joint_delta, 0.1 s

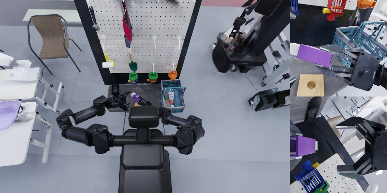R joints -31 -34 80 -92 14 0 -28, 440 47 218, 70 72 -1, 41 -40 82, 30. L joints -48 69 -79 -120 -9 8 -14, 439 120 264, 53 -66 -54, -58 18 -79, 90. Camera -184 -17 1480, 46 1 -89, 0 -100 0

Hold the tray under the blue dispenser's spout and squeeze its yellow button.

R500500500500500500500470 L523507514449574595532499
